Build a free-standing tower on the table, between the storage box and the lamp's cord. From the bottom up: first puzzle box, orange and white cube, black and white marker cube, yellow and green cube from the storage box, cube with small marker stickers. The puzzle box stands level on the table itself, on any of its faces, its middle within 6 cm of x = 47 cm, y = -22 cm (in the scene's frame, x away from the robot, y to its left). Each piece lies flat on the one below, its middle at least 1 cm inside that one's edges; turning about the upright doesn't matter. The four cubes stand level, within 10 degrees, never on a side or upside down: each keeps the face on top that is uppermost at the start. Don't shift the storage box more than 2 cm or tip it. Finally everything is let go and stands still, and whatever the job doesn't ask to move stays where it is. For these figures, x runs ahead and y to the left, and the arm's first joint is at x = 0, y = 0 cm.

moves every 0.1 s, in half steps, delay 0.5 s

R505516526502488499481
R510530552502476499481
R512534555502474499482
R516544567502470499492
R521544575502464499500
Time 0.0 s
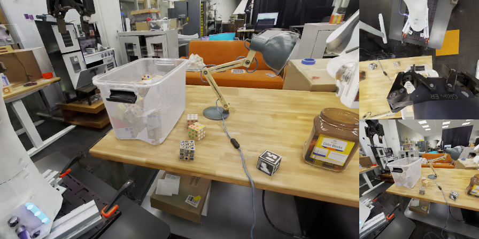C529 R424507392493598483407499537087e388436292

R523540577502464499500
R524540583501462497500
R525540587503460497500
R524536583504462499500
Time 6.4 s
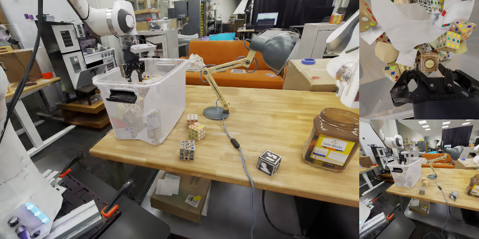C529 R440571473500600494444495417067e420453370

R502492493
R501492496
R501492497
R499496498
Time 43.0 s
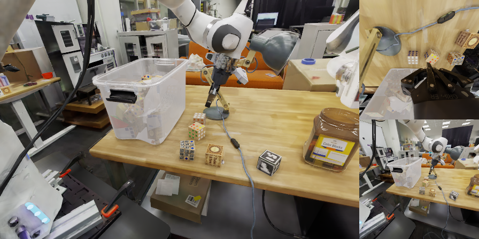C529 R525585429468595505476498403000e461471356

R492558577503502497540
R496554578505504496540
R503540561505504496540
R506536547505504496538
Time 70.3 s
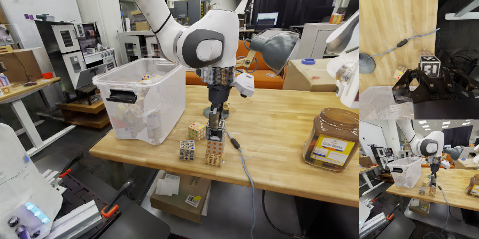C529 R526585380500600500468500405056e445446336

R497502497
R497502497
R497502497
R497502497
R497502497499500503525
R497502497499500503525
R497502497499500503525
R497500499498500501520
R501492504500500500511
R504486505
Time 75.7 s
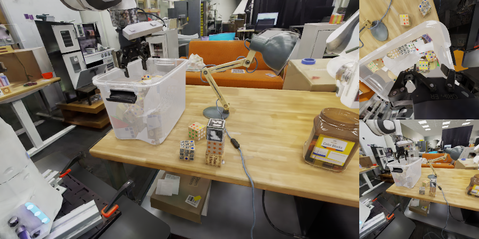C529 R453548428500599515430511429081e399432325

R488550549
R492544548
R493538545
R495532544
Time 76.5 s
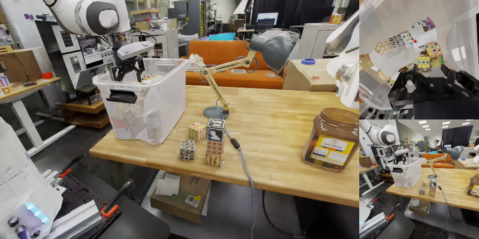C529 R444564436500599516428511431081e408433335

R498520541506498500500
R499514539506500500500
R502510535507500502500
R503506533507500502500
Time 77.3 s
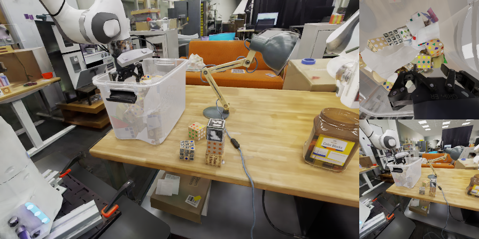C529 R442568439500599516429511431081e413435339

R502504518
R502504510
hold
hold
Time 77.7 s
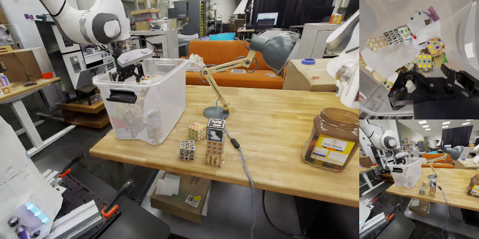C529 R443568441500598518428512431081e414435340

R501498496
R501496496
R501496496
R501496496
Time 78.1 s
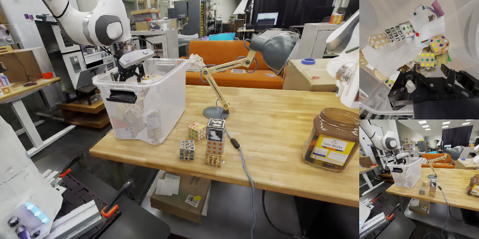C529 R443569443499598519429513431081e415436341

R501496496
R501496496
R501496496
R501496496
R499516498497500499500
R498530501495498498500
R496542501494498496500
R493546505
R493546511
R494542513
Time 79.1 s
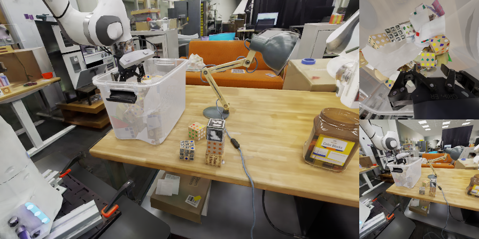C529 R443569443500598519429513431081e416436342

R495536515
R497534516
R496532518
R497532520
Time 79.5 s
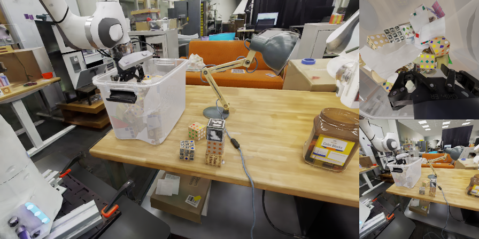C529 R442573443503599516430513430081e417437343

R498528518
R499524515
R500518513
R500516513
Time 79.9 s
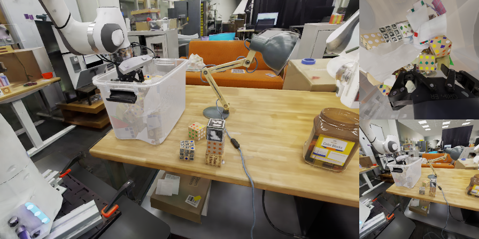C529 R442576443503599516430513430081e419438346

R500514513
R500514511
R499512509
R500510506
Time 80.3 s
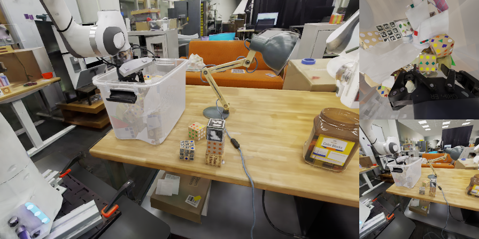C529 R442578444502599516430513430081e421439347

R499506504
hold
hold
R499496498
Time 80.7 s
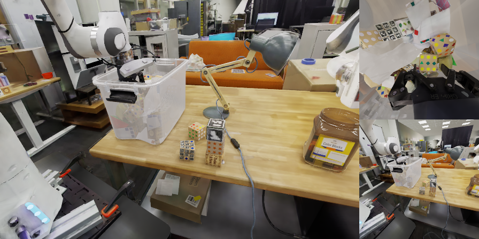C529 R442579445502599516429513430081e422440348

R501496497
R501496497
R501496497
R501496497
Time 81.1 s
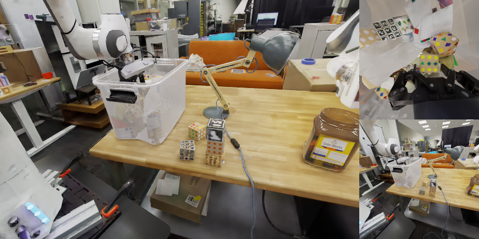C529 R442580446501599516429512430081e423441349

R501496497
R501496497
R501496497
R501496497500500500460
R501496497500500500460
R501496497500500500460
R501498496500500500460
R501498496498500501460
R499500496498500501460
R499500496498500501460
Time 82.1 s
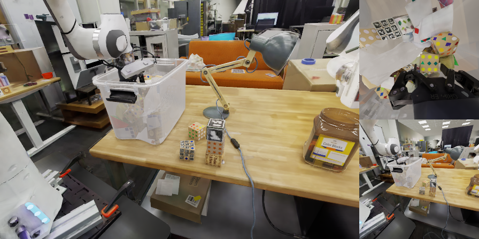C529 R442580446501599517429512430069e423441349

R499500496498500501460
R499500496
R499500496
R499500496
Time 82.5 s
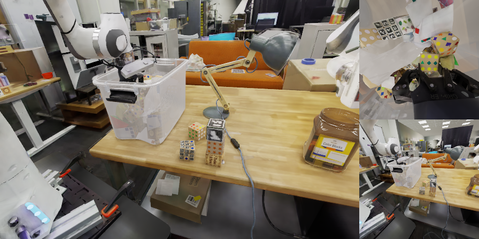C529 R442580446501599517429513430057e423441349

hold
R501486496
R502474493
R503452490
R504432488
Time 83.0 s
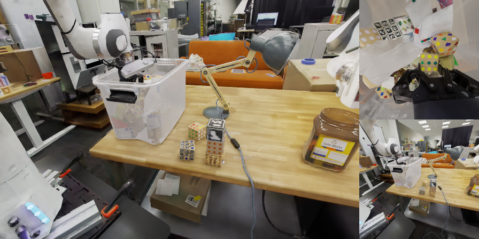C529 R442580446501599516429512430057e423440349

R516402475497494497490
R527378463494488494490
R544364450488482491490
R554358444486476490490
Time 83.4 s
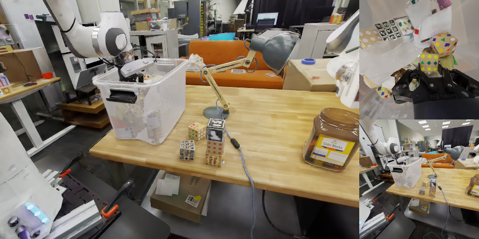C529 R442577445501599516429511431057e420439346

R564364441485474488490
R569374439485472488490
R580388433485472488490
R589398429485470488490
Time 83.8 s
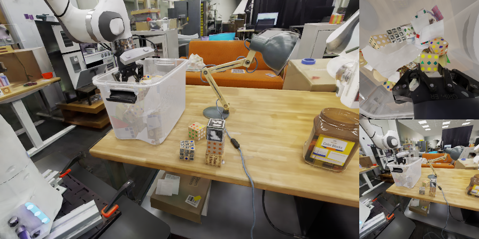C529 R445563441502599512432509427057e413435339

R591420435487474488490
R592440441487476488490
R588454445487478488490
R568472465490482491490
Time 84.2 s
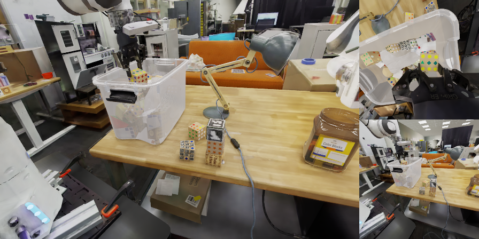C529 R454543430507600503443506418057e402432329

R570482464492484490490
R576488462491482488490
R587488452491480486490
R571492462492484490490
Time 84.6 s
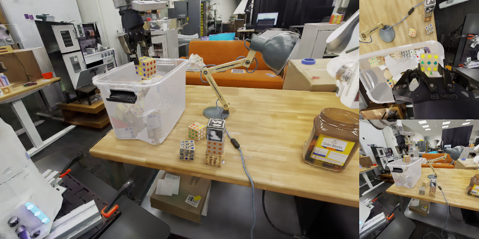C529 R466533420512599497453503412057e397432324

R572500459495488491490
R575508456495488491490
R586516450494488489490
R571516462497490491490
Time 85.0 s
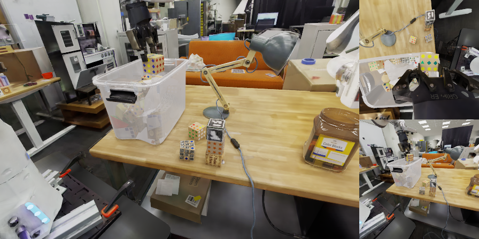C529 R475530413516599494459501409057e397432323

R574524465499492492490
R577530466502492493490
R588536462502494495490
R575534473502494495490
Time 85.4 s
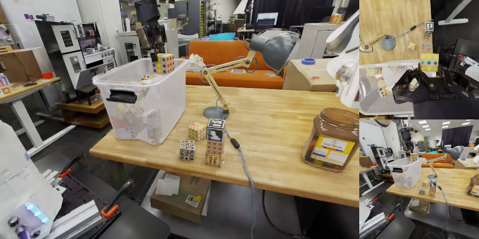C529 R484530406518598491464498407057e398431322

R577540472501494497490
R580546473501494496490
R588552466501494496490
R574544475501496496490
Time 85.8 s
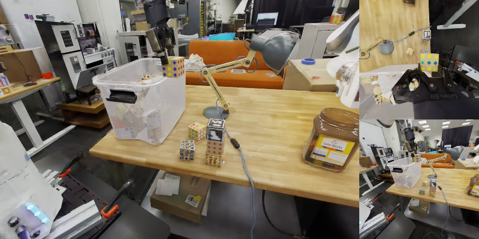C529 R493532398520598491465498406057e400431322

R576552475501496497490
R577556477502494495490
R585562471502494495490
R571554479501494496490
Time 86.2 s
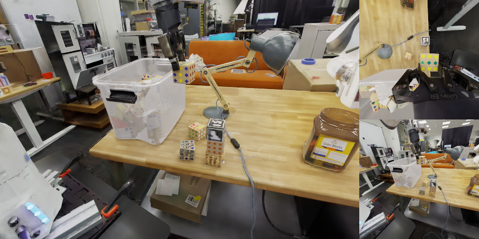C529 R501535392520598491465498406057e403431323

R567564480501494497490
R566574483501494497490
R570582481501494496490
R559570487501496496490
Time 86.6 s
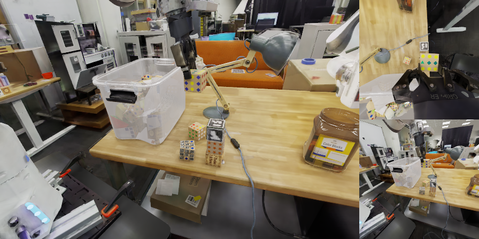C529 R510542386520598491465498406057e409432325

R549574493
R539570503503496497490
R534568507503496497490
R530564506
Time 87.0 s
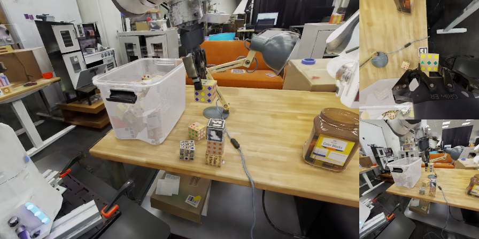C529 R516549382520598491465498406057e415433326

R527558505
R527550505
R525544506
R524536506
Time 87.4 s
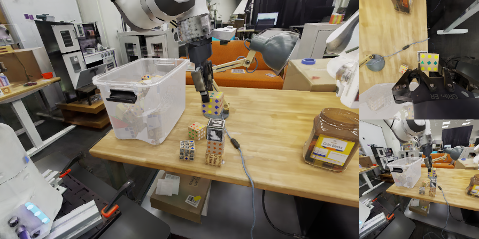C529 R520558380520598491466498406057e422434328

R522534507
R520534510
R519534510
R518534508
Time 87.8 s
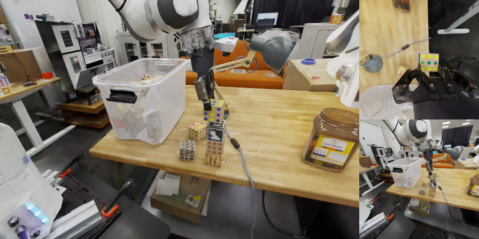C529 R521563379519598491467498406057e426435329

R518530508
R518526508
R518522508
R516520509
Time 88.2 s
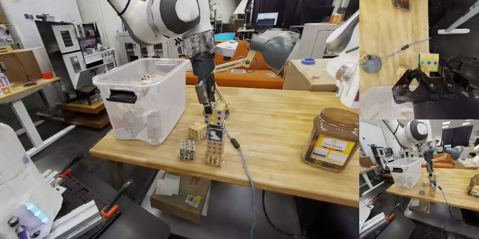C529 R522565379519598491467498406057e427436330

R513518508
R510514505
R508506504
R503506503
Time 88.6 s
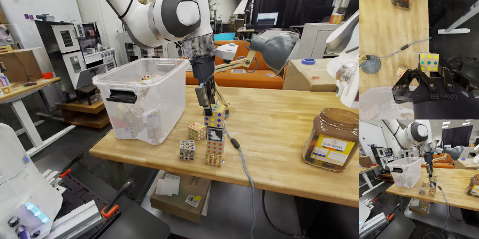C529 R522566379520598491467498406057e429436330

R503506503
R503506501
R503506501
R501506502
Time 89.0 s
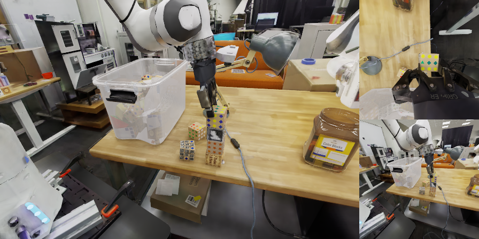C529 R523568380522597492467500406057e430437331

R500506500
R498506501
R498506501
R498506501
R498506501
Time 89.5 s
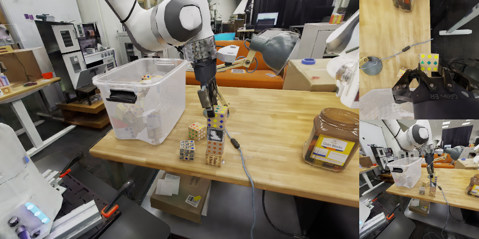C529 R524568380522597492467500406056e431437331

R498506501500500500519
R498506501500500500519
R498506501500500500519
R497502499498500501513
R499492498498500501505
R501486497
R499484498
R496488495
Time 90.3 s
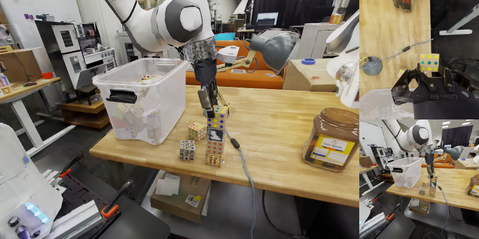C529 R524570380521597492467500406073e431437331

R494490494
R491492493
R492492495
R492494496
